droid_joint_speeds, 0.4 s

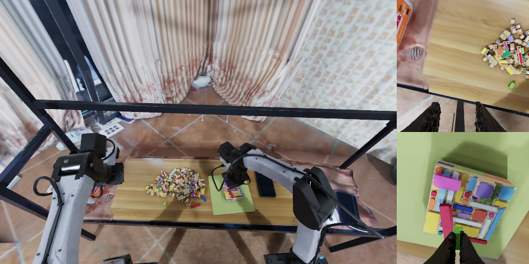R joints 32 110 85 -65 0 15, 298 -122 83, -1 -2 -100, 29 -96 1, 6. L joints 6 75 83 -76 0 -1, 275 340 250, 36 4 -93, 12 -99 0, 31. Camera -48 63 843, 67 -5 -74, -6 -100 1

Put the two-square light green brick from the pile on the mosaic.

[0.00, 0.00, 0.00, 0.00, 0.00, 0.00, 0.97, 0.00, 0.00, 0.00, 0.00, 0.00, 0.00, 0.68]
